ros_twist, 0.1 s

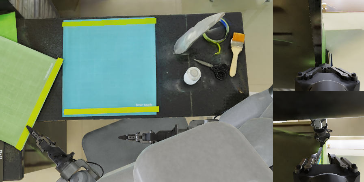R 170 50 35, 36 92 -14, 6 13 99, 32. L 329 349 7, 90 44 0, 0 0 100, 1. Camera 120 19 1215, 15 -6 -99, -37 -93 0

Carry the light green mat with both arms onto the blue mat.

right_twist: {linear: {x: 0.000, y: 0.000, z: 0.000}, angular: {x: 0.00, y: 0.00, z: 0.00}}
right_gripper: {position: 0.032}
left_twist: {linear: {x: -0.008, y: 0.006, z: 0.005}, angular: {x: 0.00, y: 0.00, z: 0.00}}
left_gripper: {position: 0.000}
